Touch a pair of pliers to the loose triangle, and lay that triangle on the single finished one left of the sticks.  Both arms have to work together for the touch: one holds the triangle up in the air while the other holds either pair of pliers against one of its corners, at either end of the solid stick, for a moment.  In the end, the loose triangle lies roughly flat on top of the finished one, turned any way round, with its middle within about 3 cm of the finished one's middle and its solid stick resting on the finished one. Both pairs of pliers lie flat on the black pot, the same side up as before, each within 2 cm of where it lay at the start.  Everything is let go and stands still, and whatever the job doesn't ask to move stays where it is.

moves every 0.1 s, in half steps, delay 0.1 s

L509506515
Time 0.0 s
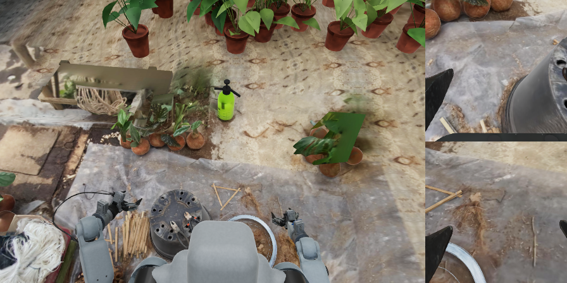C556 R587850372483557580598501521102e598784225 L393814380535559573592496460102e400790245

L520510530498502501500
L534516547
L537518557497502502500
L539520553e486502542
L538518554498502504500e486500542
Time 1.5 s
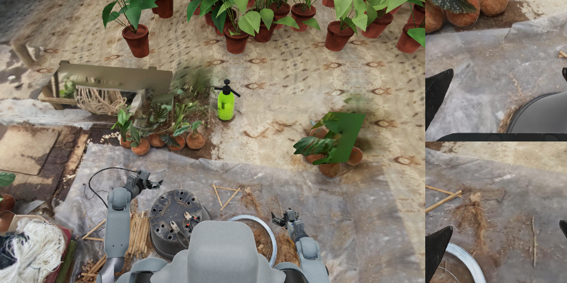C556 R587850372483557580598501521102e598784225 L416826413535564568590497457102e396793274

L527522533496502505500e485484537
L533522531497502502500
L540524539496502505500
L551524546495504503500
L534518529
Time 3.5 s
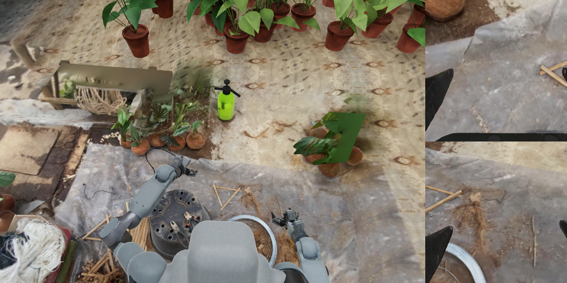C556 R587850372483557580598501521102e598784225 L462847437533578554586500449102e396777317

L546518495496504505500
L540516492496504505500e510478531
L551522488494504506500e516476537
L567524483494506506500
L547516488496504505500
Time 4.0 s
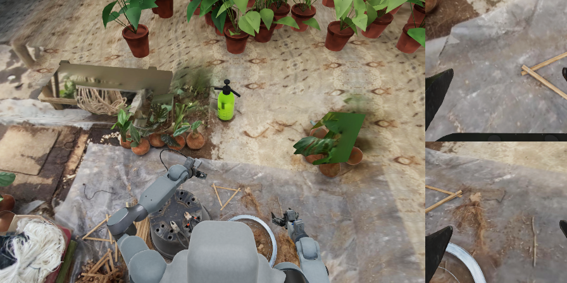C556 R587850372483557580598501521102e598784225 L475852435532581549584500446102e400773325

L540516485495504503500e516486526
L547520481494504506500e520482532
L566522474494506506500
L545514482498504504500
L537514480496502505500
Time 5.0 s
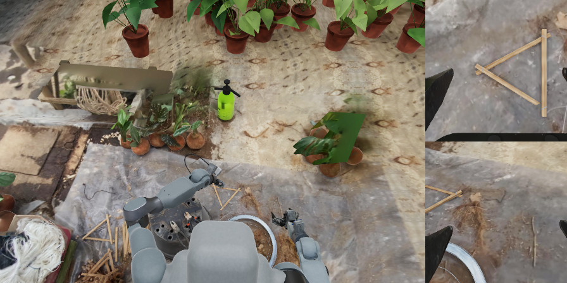C556 R587850372483557580598501521102e598784225 L501861423529587539580500440102e414770337

L565520465494506506500
L540512481498504504500
L530512484497504502500
L529516482e525480522
L535514481498502504500e529478524
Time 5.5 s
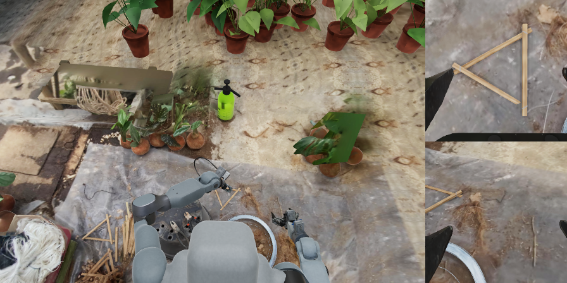C556 R587850372483557580598501521102e598784225 L513865417528590534579499438102e422769341

L525508487499504505500
L518506491
L510506494
L510506494497500502500e515470521
L511508491e518462526
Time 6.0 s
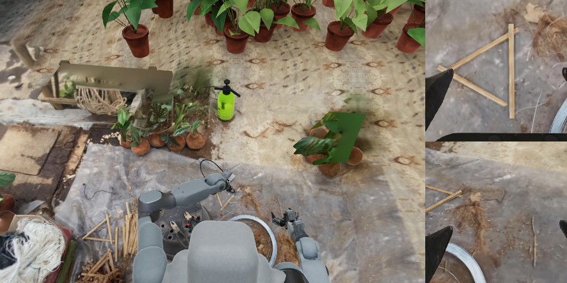C556 R587850372483557580598501521102e598784225 L519867413527591532578499437102e427766345

L508500502
L506504499499502503500
L510506494e517478516
L509504495e516470518
hold
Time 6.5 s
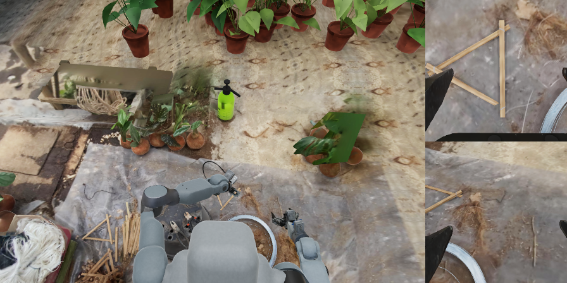C556 R587850372483557580598501521102e598784225 L522868411527591530577498437102e430761349

hold
hold
hold
hold
L497520495499500503489
L494540490498500504489
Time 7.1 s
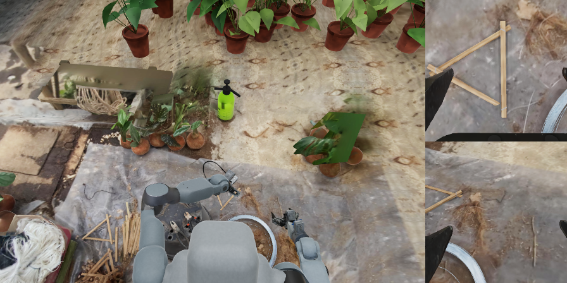C556 R587850372483557580598501521102e598784225 L522868412526592531577499436100e432759350

L490562483496500505469
L484574482494500506475e527516498
L484572482493500504483e528514497
L482572485496500505467
L480574486496498505471
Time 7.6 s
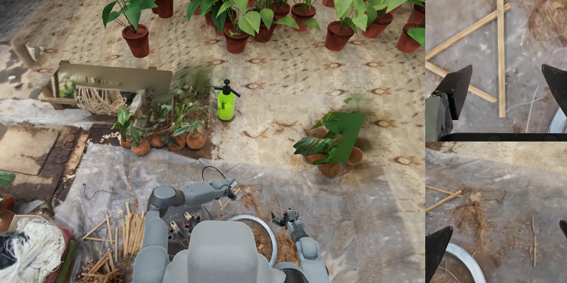C556 R587850372483557580598501521102e598784225 L520883408524593527577499436065e438763349

L484570482494498506480
L486562488496498505493
L490552495
L490544495
L491530496
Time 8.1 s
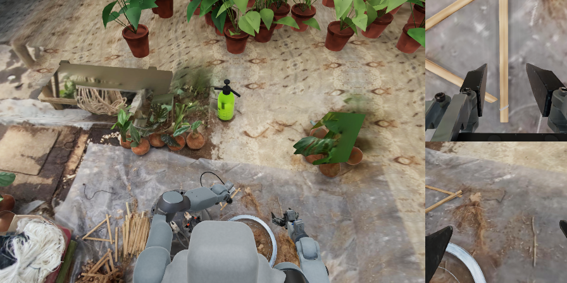C556 R587850372483557580598501521102e598784225 L518898405521595525577499437039e445770346

L495526499
L497522499
L498522497
L497518499
L497516499
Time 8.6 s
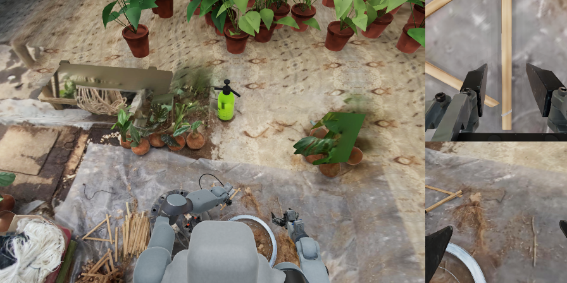C556 R587850372483557580598501521102e598784225 L517903405521595525578500437039e448773344

L497516499
L498518497
L498514497
L499508498
hold
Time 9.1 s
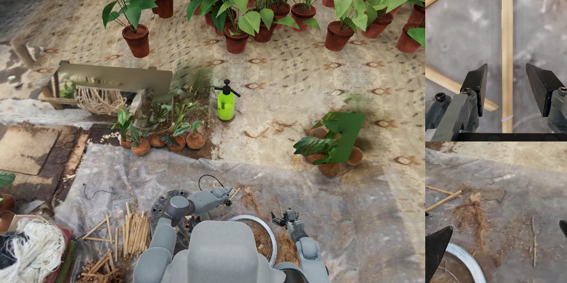C556 R587850372483557580598501521102e598784225 L517906405520595525578500437039e451775343

hold
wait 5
L500500500500500500492
L500502500500500500492
L500502500498500501464
L500500500498500501468
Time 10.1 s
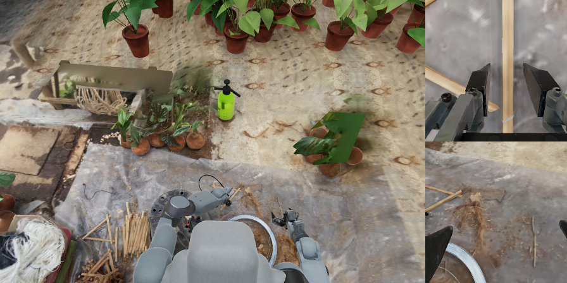C556 R587850372483557580598501521102e598784225 L517907405520595524578500437027e451775342

L498500501500500500480
L498500501500500500491
L498500501500500500491
L500500500500500500491
L499478498
L498458501
R482494501498498501500 L494438509
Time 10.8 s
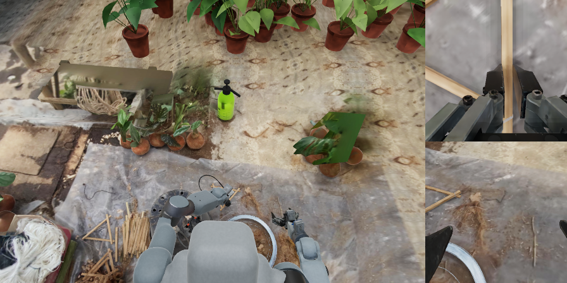C556 R587850372483557580598501521102e598784225 L516905404519595524578500437010e449773343

R465486505497496502500 L488428512
R443476511496494505500 L479430515
R433472513496494505500 L475432517
R430470512496492505500 L475436517
R429470510497492507500e519500524 L471436518
